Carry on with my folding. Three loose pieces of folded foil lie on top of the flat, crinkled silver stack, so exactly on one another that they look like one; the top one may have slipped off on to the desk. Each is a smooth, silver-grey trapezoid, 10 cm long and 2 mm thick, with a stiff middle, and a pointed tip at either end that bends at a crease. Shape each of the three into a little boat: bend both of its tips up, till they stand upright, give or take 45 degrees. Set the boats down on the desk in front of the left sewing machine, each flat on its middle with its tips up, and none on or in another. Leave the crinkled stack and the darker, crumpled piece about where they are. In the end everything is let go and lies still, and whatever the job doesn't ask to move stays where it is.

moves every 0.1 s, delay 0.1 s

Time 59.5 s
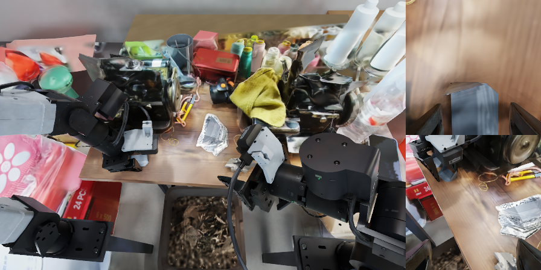C559 R507597290428549549556499583071 L450629309532595502512499401054

L504462505504500496500
L520460510505493493500
L536461513506487489500
L543471510504480487500
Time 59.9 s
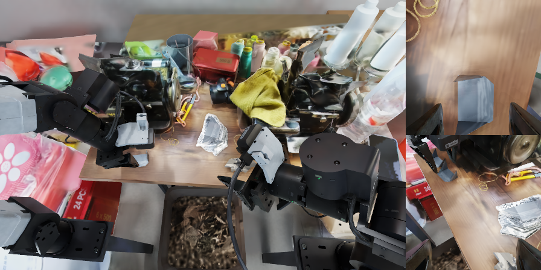C559 R507597290428549549556499583071 L451620309534594506515501401054

L544478511503475486500
L542483512503472487500
L537489510501471488500
L533495510501470490500
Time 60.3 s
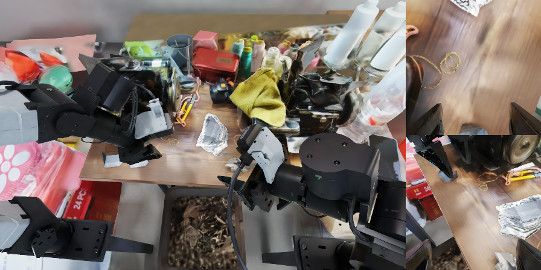C559 R507597290428549549556499583071 L466614313545587520533504406054

L529501510499469492500
L527506511499468494500
L526506514501468494500
L526503520503467494500
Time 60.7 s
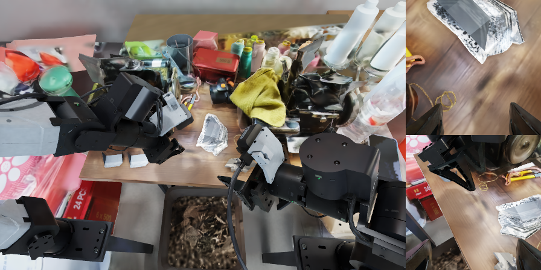C559 R507597290428549549556499583071 L478615315547582533556501417054

L526500524504467494500
L529496529506467494500
L530493531507468494500
L521491525507476495500
